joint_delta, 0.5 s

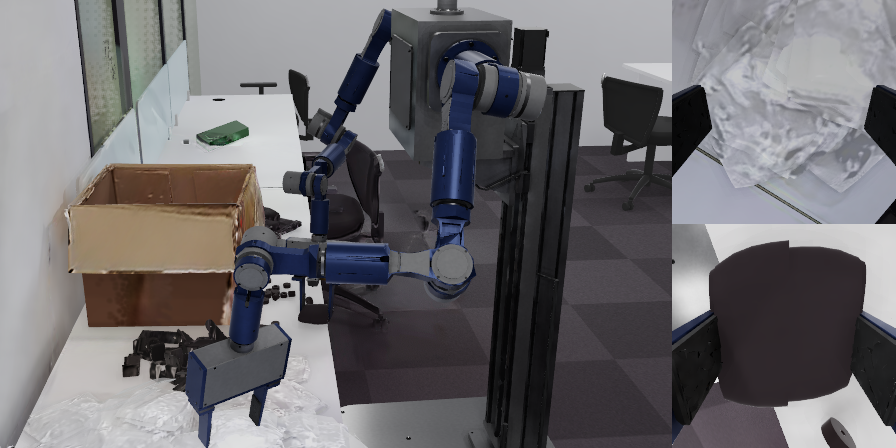R joints -66 79 21 -83 28 73 -8, 318 -98 22, 6 16 -99, 95 -33 0, 59. L joints -102 -54 104 -87 -49 80 50, 508 509 127, 15 -22 -96, -85 -53 -1, 86. Torso joints 646. Base. Camera 459 1603 867, -10 -93 -34, -99 11 0

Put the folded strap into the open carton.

R507491499460510529510495
